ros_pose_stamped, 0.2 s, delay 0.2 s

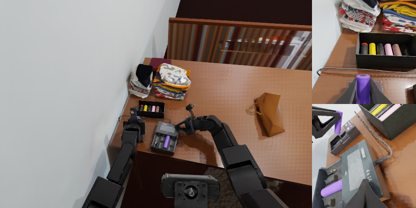R 531 -29 44, 12 88 -46, 75 -38 -54, 0. L 550 177 75, 90 -2 -44, -2 -100 1, 17. Camera 0 48 871, 63 4 -77, 5 -100 -1
right_pose: {position: {x: 0.5311, y: -0.0288, z: 0.0441}, orientation: {x: -0.787, y: -0.329, z: -0.262, w: 0.451}}
right_gripper: {position: 0.0000}
left_pose: {position: {x: 0.5505, y: 0.1770, z: 0.0752}, orientation: {x: 0.850, y: -0.007, z: 0.527, w: 0.010}}
left_gripper: {position: 0.0172}

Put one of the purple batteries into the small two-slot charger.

right_pose: {position: {x: 0.5204, y: -0.0336, z: 0.0222}, orientation: {x: -0.800, y: -0.323, z: -0.240, w: 0.445}}
left_pose: {position: {x: 0.5485, y: 0.1844, z: 0.0703}, orientation: {x: 0.851, y: -0.004, z: 0.525, w: 0.006}}
left_gripper: {position: 0.0000}
